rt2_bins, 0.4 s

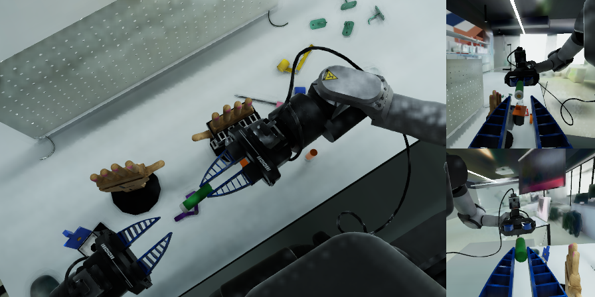R 268 -12 317, -9 99 8, 99 10 -10, 18. L 251 97 319, 13 -96 24, -99 -13 5, 29. Camera 189 9 1055, 17 -10 -98, -53 -85 0

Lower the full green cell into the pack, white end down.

0 143 100 120 23 144 106 245 131 188 129 223 142 138 179
